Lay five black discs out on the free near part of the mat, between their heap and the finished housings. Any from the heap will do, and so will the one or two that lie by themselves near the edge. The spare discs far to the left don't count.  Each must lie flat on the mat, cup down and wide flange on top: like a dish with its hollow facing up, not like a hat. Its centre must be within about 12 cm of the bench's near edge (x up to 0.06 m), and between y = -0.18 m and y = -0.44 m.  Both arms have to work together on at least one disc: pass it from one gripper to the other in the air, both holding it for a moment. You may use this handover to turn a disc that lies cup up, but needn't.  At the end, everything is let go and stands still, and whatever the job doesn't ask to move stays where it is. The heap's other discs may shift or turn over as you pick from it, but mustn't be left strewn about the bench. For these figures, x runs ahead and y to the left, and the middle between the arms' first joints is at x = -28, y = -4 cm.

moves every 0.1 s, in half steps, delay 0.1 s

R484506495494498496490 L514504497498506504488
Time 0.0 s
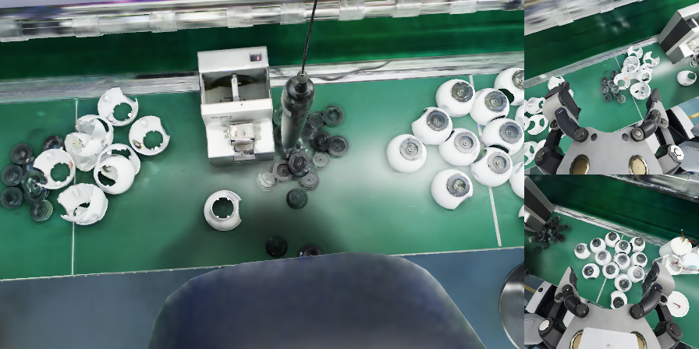C578 R611673302465557575591500542121e613681193 L385668286525556579596500471121e398676178

R471512490490494493490 L528506494496510506488
R451518485485490489485e532460474 L549512489491518509481e476462468
R439524480481488487490e542446471 L559516484489522511487e469448460
R434530473479486483494 L563522480487522513492
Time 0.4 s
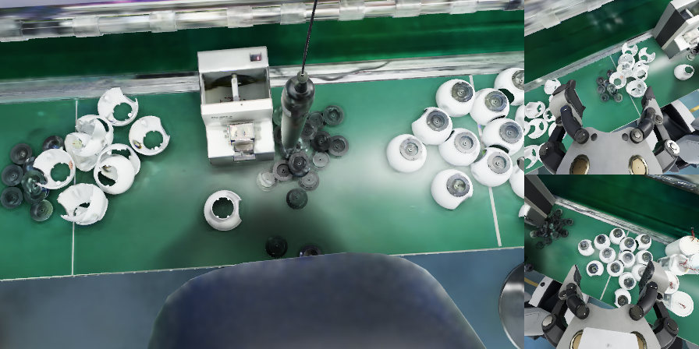C578 R605675300465564569589499545106e616677191 L392670285529560575593503463102e396672175

R434528473481486485490 L563520482487522511488
R432526473483486485491e538444495 L565518484489522511489e471452482
R434526475483488485494e546430499 L565518484489522511493e467442480
R457522481487490489500 L541516487491514509500
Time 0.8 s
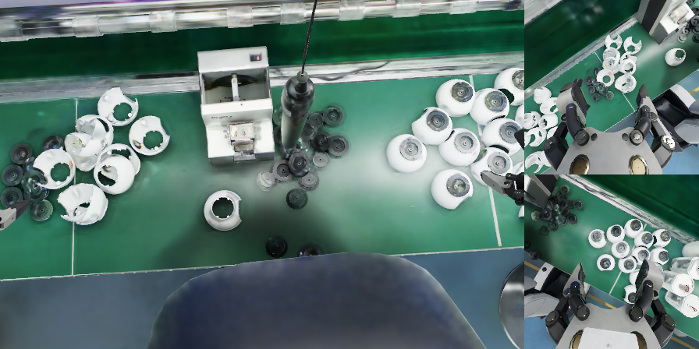C578 R591680295467575557585497553095e623668190 L404673282534568565586506449088e391664171

R455520481487490489491 L541512489493514508488
R445524476483490487491e536438525 L553516486491516509488e476460498
R434528469481486485495e542422537 L565518482489520511493e470448504
R457520479489490489500 L541516487491514509500
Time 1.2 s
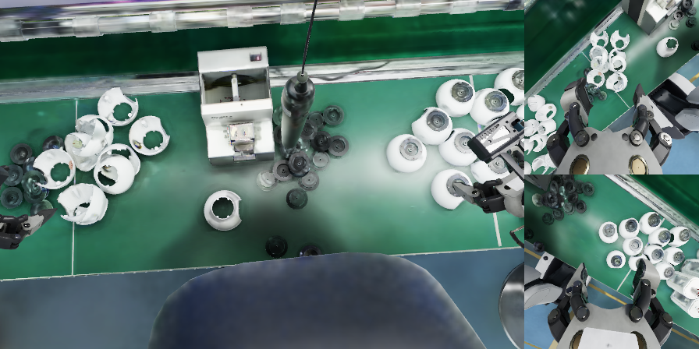C578 R581685291470583547581496558086e629658194 L414676279536573557579508439076e386657170

R457520479489490489491 L541514489493514508489
R448524474485490489491 L553518486491518509489
R436528468481486485494 L565520482489522511492e468450528
R457518481489490489500e516436555 L543514489493514508500e475456520
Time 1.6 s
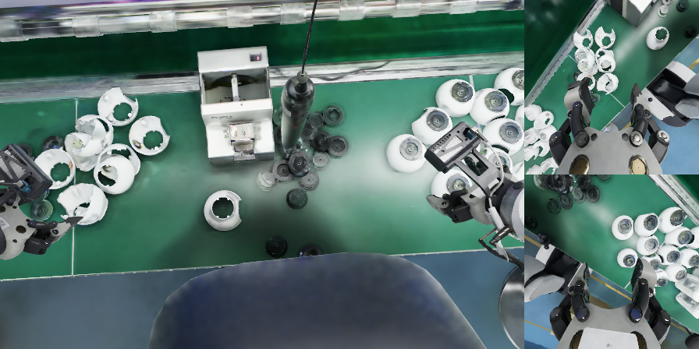C578 R569690285475590534577497564078e634645204 L426679277538579548570509429065e381650174

R459518481489488489491 L541516487491514507489
R450526473483490487491 L551520485491518509489
R440530466481486483494 L563522482489524511493
R461520477489488487500 L541514489493514508500
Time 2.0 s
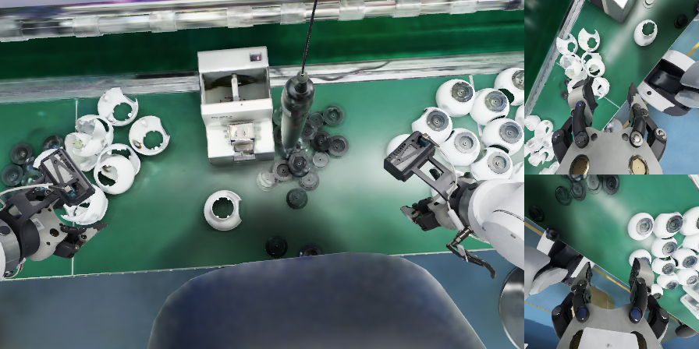C578 R561693282479594525573498568069e636632217 L434682274538584540562509422055e377642180

R463522477491488489491 L541512489493514508488
R452528473487492489492 L553518488491518509489
R444532466485488487495 L561522482491522511493
R463520479491490489500 L537516486493516510500
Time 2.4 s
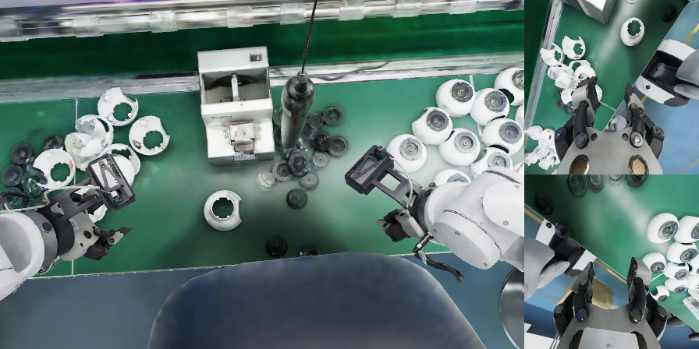C578 R551698276484597515569500573061e630618234 L444686272537588531553508415044e373630191

R463522479494494494495 L537518486493516510493
R452528475498498498495 L551522487491518509494
R442534464496496498500 L558528480487522511500
R462522471496494498500 L535520486491514509500
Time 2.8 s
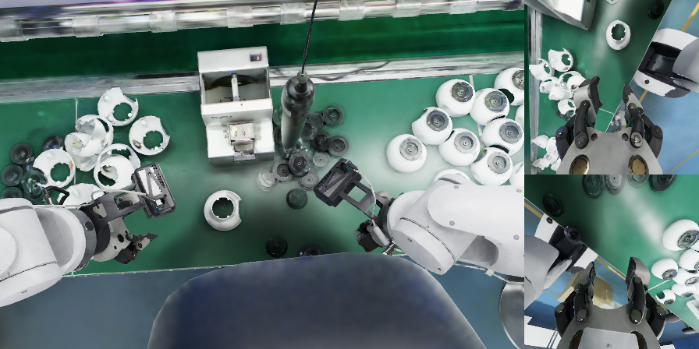C578 R541704271487599511567500574057e621613249 L455690269534592520540505408038e375613209

R462522475 L535520488493514510500
R452528473 L549524487491516509500
R446534464 L553528484491520511500
R462524471 L537520488493514508500
